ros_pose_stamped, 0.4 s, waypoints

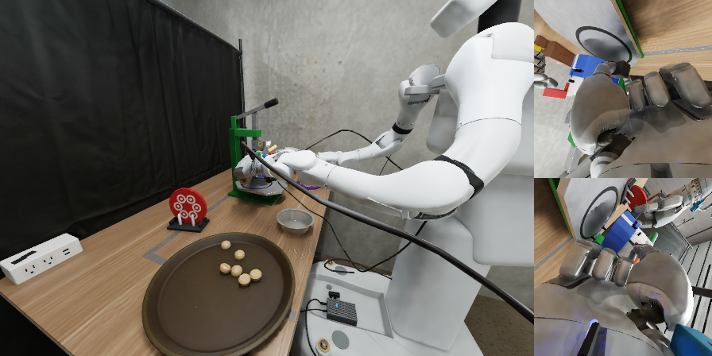R 539 -59 196, 42 91 -2, -90 42 6, 0, tips -11 -154 235, -13 -159 236, -3 -140 142, 17 -141 135, 35 -148 125. L 610 79 136, 15 -60 -79, 98 21 2, 17, tips -57 152 221, -57 179 223, -30 149 127, -9 151 124, 10 157 116. Camera 279 780 407, 33 -88 -34, -94 -35 -1
right_pose: {position: {x: 0.5385, y: -0.0589, z: 0.1956}, orientation: {x: -0.367, y: 0.614, z: 0.392, w: 0.579}}
right_gripper: {position: 0.0000}
right_thumb: {thumb_x: -0.0114, thumb_y: -0.1544, thumb_z: 0.2350}
right_index: {index_x: -0.0126, index_y: -0.1586, index_z: 0.2360}
right_middle: {middle_x: -0.0033, middle_y: -0.1396, middle_z: 0.1417}
right_ring: {ring_x: 0.0168, ring_y: -0.1414, ring_z: 0.1353}
right_little: {little_x: 0.0350, little_y: -0.1476, little_z: 0.1246}
left_pose: {position: {x: 0.6099, y: 0.0787, z: 0.1362}, orientation: {x: 0.598, y: 0.732, z: -0.196, w: 0.260}}
left_gripper: {position: 0.0170}
left_thumb: {thumb_x: -0.0566, thumb_y: 0.1517, thumb_z: 0.2207}
left_index: {index_x: -0.0570, index_y: 0.1794, index_z: 0.2230}
left_middle: {middle_x: -0.0301, middle_y: 0.1493, middle_z: 0.1272}
left_ring: {ring_x: -0.0090, ring_y: 0.1507, ring_z: 0.1236}
left_little: {little_x: 0.0104, little_y: 0.1568, little_z: 0.1159}

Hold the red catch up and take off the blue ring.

right_pose: {position: {x: 0.5770, y: -0.1001, z: 0.2167}, orientation: {x: -0.358, y: 0.662, z: 0.462, w: 0.470}}
right_thumb: {thumb_x: -0.0114, thumb_y: -0.1543, thumb_z: 0.2350}
right_index: {index_x: -0.0125, index_y: -0.1585, index_z: 0.2359}
left_pose: {position: {x: 0.6098, y: 0.0800, z: 0.1082}, orientation: {x: 0.599, y: 0.733, z: -0.194, w: 0.258}}
left_gripper: {position: 0.0000}
left_thumb: {thumb_x: -0.0568, thumb_y: 0.1512, thumb_z: 0.2209}
left_index: {index_x: -0.0571, index_y: 0.1795, index_z: 0.2230}
